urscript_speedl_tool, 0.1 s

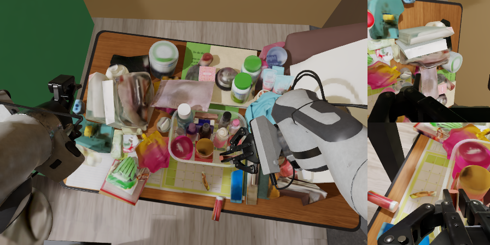R 119 913 175, -75 65 -13, -18 -1 98, 16. L -231 662 241, 7 82 56, 9 -57 82, 87. Camera 1034, 0 96 29, 100 0 0

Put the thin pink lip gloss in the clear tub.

speedl(in_tool([-0.015, 0.001, 0.012, 0.00, 0.00, 0.00]), a=5) # right
rq_move(254) # right
speedl(in_tool([0.000, 0.000, 0.000, 0.00, 0.00, 0.00]), a=5) # left
rq_move(0) # left
